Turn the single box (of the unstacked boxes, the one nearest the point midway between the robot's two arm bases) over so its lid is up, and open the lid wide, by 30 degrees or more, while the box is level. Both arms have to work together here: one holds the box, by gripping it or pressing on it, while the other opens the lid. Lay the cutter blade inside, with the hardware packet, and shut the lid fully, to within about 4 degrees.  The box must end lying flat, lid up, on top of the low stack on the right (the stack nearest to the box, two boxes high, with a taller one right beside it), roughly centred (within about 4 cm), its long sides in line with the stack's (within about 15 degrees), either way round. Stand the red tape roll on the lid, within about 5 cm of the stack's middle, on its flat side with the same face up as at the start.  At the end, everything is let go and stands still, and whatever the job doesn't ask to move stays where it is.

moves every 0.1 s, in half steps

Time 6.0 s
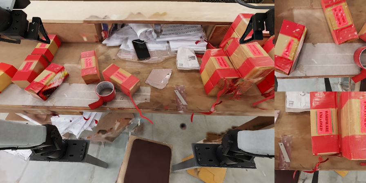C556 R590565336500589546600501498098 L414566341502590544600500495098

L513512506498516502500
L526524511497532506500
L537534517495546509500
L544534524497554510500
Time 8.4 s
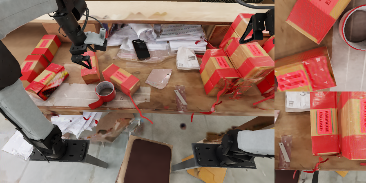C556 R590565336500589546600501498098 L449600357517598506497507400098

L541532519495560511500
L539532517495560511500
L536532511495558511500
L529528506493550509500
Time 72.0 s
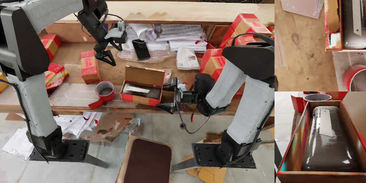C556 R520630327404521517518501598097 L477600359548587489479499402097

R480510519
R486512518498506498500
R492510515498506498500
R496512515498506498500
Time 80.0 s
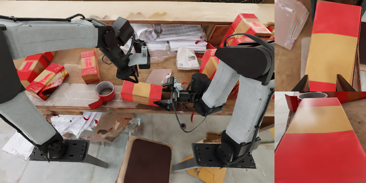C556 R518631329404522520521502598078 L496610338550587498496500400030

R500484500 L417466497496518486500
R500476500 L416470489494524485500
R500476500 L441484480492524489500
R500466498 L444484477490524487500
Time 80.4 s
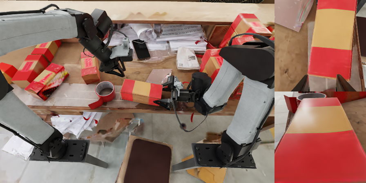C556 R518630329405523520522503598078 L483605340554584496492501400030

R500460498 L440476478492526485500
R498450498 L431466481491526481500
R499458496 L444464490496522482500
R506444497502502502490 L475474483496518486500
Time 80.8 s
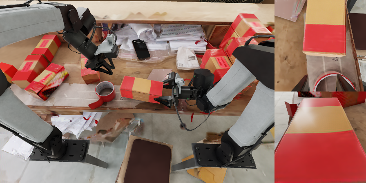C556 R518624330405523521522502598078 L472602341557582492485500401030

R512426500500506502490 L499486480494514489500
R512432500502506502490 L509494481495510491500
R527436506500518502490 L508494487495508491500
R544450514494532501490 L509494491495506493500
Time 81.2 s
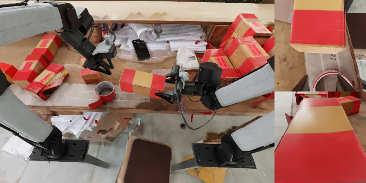C556 R520614330406522526526499596078 L472601340558581489481500402030

R546460514492534501490 L509494491495504493500
R553450519496540501490 L507496493495502495500
R560452522496546501490 L506498497
R572450526494554501490
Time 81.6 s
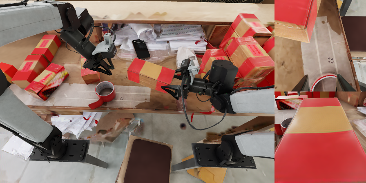C556 R528606333413522544545499589078 L473600338560579487480499402030

R577446530496556503490
R577450532494558501490 L500504502
R579456531492560501490 L500506500
R579452531494560501490 L500506500
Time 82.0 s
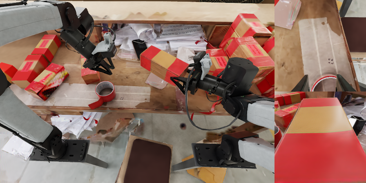C556 R537599336426522563565500576078 L473599338560579487480499402030

R584440537496562503490 L498506500
R586428539500562502490 L500504500
R586418541504564501490 L500504500
R590416536508564501490
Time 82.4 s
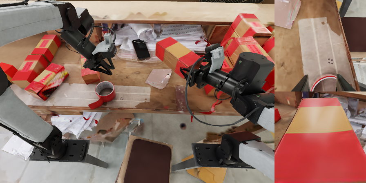C556 R549592341450527582586502551078 L473600338560579487480499402030

R595418531508564501490
R602422520510562503490
R607424513510560503490
R588432508512548502490
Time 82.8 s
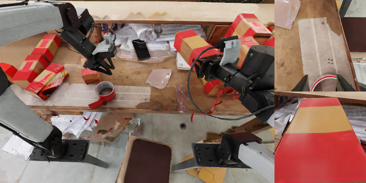C556 R562587344475530592597501526078 L473600338560579487480499402030

R587440498514542502490
R589446490514538502490
R600448482516540502490
R575446486518530501490
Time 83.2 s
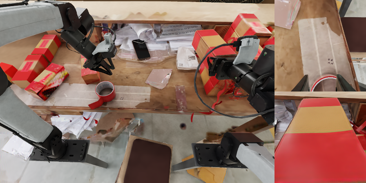C556 R576586342495531595600501505078 L473600338560579487480499402030

R559452492518516500490
R552456499516504500490
R551470501516500500490
R535478503518494498490
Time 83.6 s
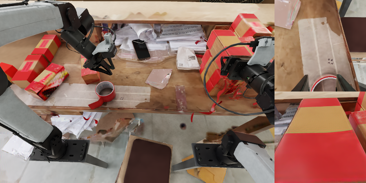C556 R587586341504530595600503495078 L473600338560579487480499402030

R513494506518488496490
R505506507519488493490
R503508508521490491490
R503498508523492489490
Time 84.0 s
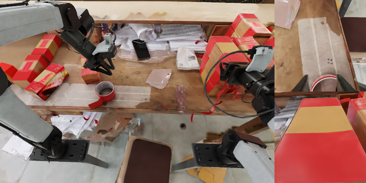C556 R589593341501530595600504498078 L473600338560579486480498402030

R503492508521494491490
R501496506517494492490
R501498504515496494490
R500502502511496494490
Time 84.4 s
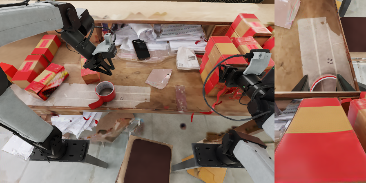C556 R590595341500527596600503499078 L473600338560579486480498402030

R498502502509496495490
R498506502507496495490
R500510500508498497490
R498514498506498497490
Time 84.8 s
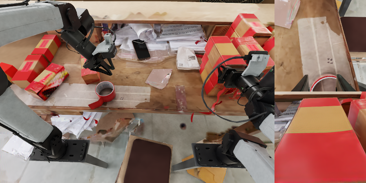C556 R590596342500524597600502500078 L473600338560579487480498402030

R500512498
R500508498
R500506498
R499506496
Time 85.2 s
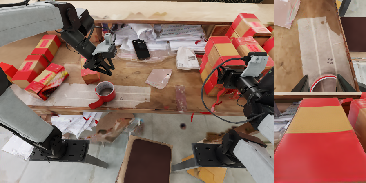C556 R590597342500523597600501500078 L473600338560579487480498402030

R499506496
R499506496
R499506496
R498504498500498498514
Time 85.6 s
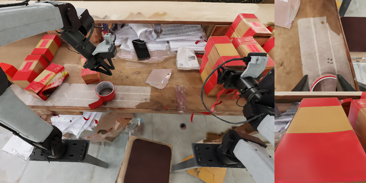C556 R590597342500522598600501500078 L473600338560579487480498402030

R498504498500498498514
R498504498498498498512
hold
hold
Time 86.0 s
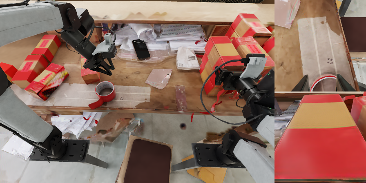C556 R589598342499523597600501501090 L473600338560579487480498402030

R502496500
R502496502
R502494502
R502494502
R502492502
R500492502
R500492502
R500492502
R500492502
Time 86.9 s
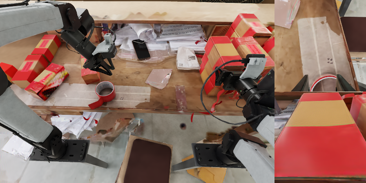C556 R589599341499524597600501501090 L473600338560579487480498402030

R500494502
R500496502
hold
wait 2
R499480476 L482494500500492500500
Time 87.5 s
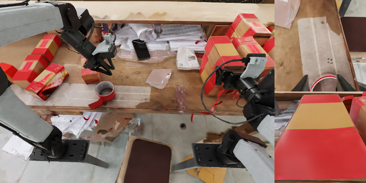C556 R590598341499524597600501501090 L473600338560579486480498402030

R500464454 L464490501500484502500
R498448444 L438482503500472502500
R495450448 L418468505503462504500
R491482463487496508500 L426466504505466503500
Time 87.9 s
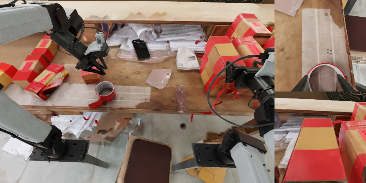C556 R591584334502515599600497499090 L464599339560580494493497400030

R462506477475496510500 L429468500503466504500
R434510487469494508500 L429474498499466504500
R426504492468496504500 L427478498497464505500
R436506491468506502500 L427476498499466504500
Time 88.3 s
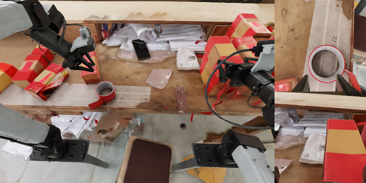C556 R578579332490523597599498511090 L453596340559581505511498401030

R451520493464516501500 L430476493499466504500
R449528495460520502500 L430476493499466504500
R479530497467524498500 L449480493499474504500
R484532500473528498460 L449480493499476504500
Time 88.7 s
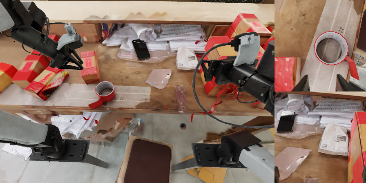C556 R564580332486538591599499515082 L444593340556582513527497404030

R478538501477528497460 L443478494499474504500
R450536501477520497467 L431474497499468506500
R466528503484520498488 L445474497501474506500
R472524504488522498494 L447468499503474506500
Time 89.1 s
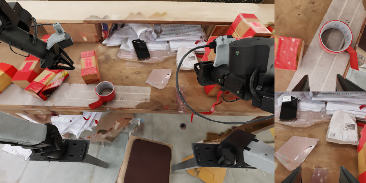C556 R554585332489550586599498514041 L435592339553583518540494409030

R466524505490520499500 L442466502505472505500
R444526504488514500500 L430462504505468505500
R458524504490514499500 L446466501505476505500
R460524503490514499500 L448466501505476505500
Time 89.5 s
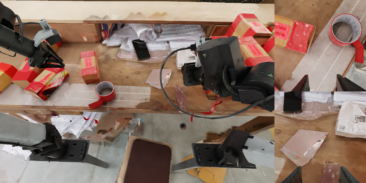C556 R544590333491557582599497513040 L426590340548584525553494415030

R456522502490514499500 L443466500503474506500
R438520505488512500500 L429464500503468508500
R454520504490512499500 L443468500503474508500
R456524502490512499500 L445470499503474508500
